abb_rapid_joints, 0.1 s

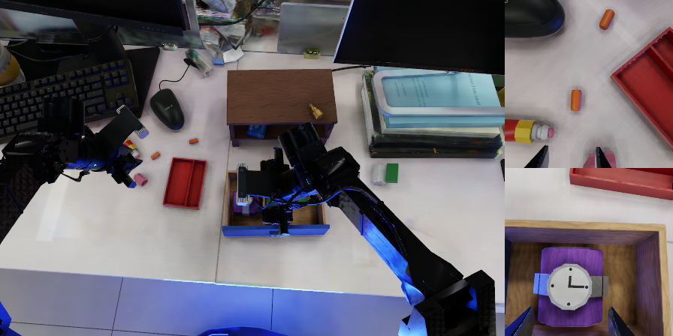R joints 31 119 95 -47 -29 -62, 365 0 49, -3 56 -83, 99 10 4, 52. L joints 4 106 79 -39 22 43, 432 271 67, 37 -34 -86, -69 -73 0, 31. Camera 145 -5 769, 37 3 -93, 7 -100 0
T_ROB_R: MoveAbsJ [31.1,119.0,95.3,-47.4,-29.4,-62.4], vmax, fine, tool0;
T_ROB_R: g_MoveTo 52.5;
T_ROB_L: MoveAbsJ [4.3,106.1,78.6,-38.9,22.1,43.0], vmax, fine, tool0;
T_ROB_L: g_MoveTo 31.4;

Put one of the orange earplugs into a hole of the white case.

T_ROB_R: MoveAbsJ [30.0,116.9,99.3,-54.5,-28.9,-63.6], vmax, fine, tool0;
T_ROB_R: g_MoveTo 51.5;
T_ROB_L: g_MoveTo 30.5;
